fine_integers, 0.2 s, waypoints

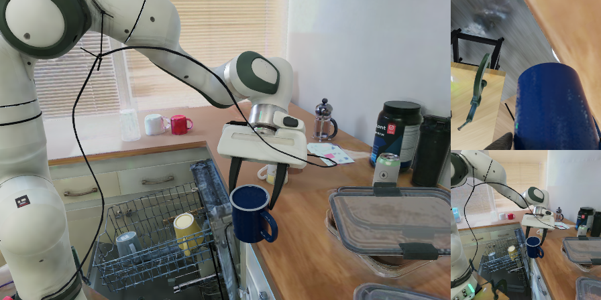R 282 -335 142, -66 -11 -75, 19 -98 -1, 81. Camera -222 -585 494, 79 49 -38, 52 -86 -3
28198,-33520,14186,28718,2753,-10962,8086

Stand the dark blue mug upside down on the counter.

28375,-39532,14364,28439,2254,-11993,3988
